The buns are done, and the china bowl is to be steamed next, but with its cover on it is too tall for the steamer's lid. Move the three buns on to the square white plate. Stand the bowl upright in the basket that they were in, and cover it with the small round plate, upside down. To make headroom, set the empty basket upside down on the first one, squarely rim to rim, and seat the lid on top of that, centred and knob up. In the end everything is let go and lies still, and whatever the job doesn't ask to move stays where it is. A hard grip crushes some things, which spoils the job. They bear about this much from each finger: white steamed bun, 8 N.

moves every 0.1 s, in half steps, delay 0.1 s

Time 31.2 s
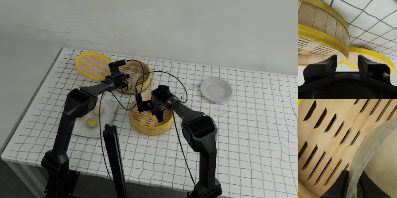C551 R504758441491594533476466591006 L449767503473567569407500463040

hold
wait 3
R503508500
R503516500
R503542500
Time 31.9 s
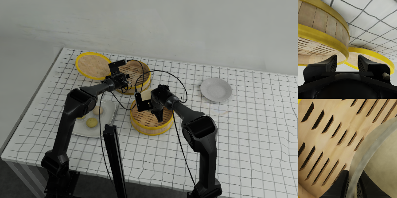C551 R503757441491594534477465591006 L449767503473567569407500463040

R504568499
R506584498
R508590497
R508570497
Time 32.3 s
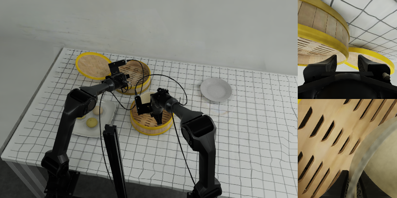C551 R503765442489593535477464590006 L449767503473567569407500463040

R509548498
R509530498
R509522498
R509520496
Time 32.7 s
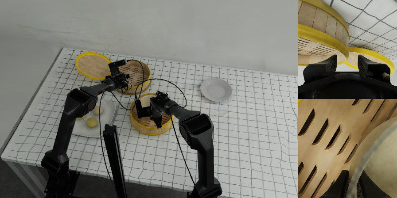C551 R502770442489593535477464590006 L449767503473567569407500463040

R511520494496500495495
R511522494496500495495
R509518496
R505512496
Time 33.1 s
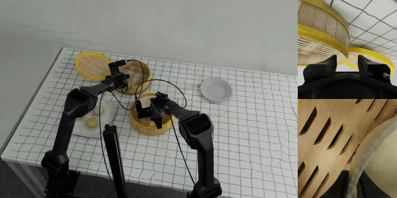C551 R503772441490594534477465591006 L449767503473567569407500463040

R503504498
hold
hold
hold
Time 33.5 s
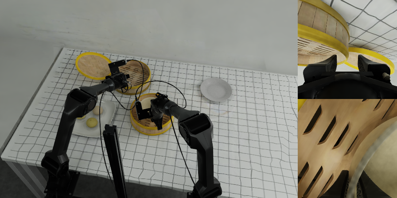C551 R503772441491594533476466591006 L449767503473567569407500463040

hold
R501498502500500500525
R501498502500500500525
R502500499500500500518
hold
R503502498
